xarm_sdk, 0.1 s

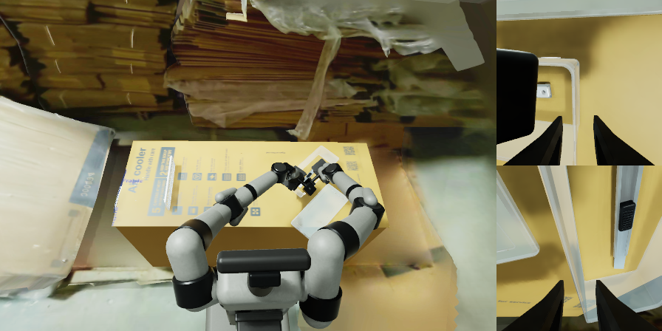R 560 -348 68, 38 -22 -90, 77 61 18, 26. L 491 -205 78, 6 -23 -97, -68 70 -21, 26. Camera -155 47 1221, 55 -3 -83, -2 -100 2
right.set_servo_cartesian([560.5, -347.8, 68.1, 168.7, 23.7, 123.5])
right.set_gripper_position(246)
left.set_servo_cartesian([490.8, -204.9, 77.6, -167.9, -6.7, -137.3])
left.set_gripper_position(243)

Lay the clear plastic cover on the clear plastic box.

right.set_servo_cartesian([550.3, -347.3, 95.5, 163.4, 20.5, 109.4])
right.set_gripper_position(251)
left.set_servo_cartesian([483.7, -179.8, 108.5, -169.2, -5.5, -135.2])
left.set_gripper_position(251)
